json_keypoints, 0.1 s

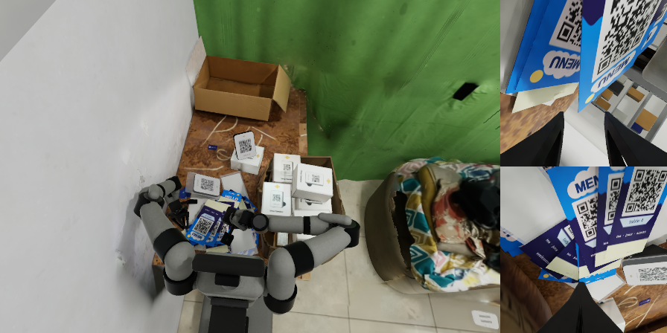R 260 34 198, 23 20 -95, 27 93 26, 0. L 252 271 68, -72 -48 -50, -15 -60 79, 34. Camera -118 -45 1298, 51 2 -86, 8 -100 2
{"right": {"points": [232.3, 10.0, 312.0, 257.0, 24.7, 195.1, 262.4, 43.2, 200.3]}, "left": {"points": [337.9, 328.8, 128.7, 247.5, 255.1, 89.5, 255.5, 287.6, 47.1]}}

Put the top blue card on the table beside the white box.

{"right": {"points": [232.4, 11.8, 316.1, 257.0, 25.6, 199.0, 262.4, 44.2, 204.1]}, "left": {"points": [337.4, 329.5, 128.1, 245.8, 257.5, 88.4, 254.4, 290.2, 46.3]}}
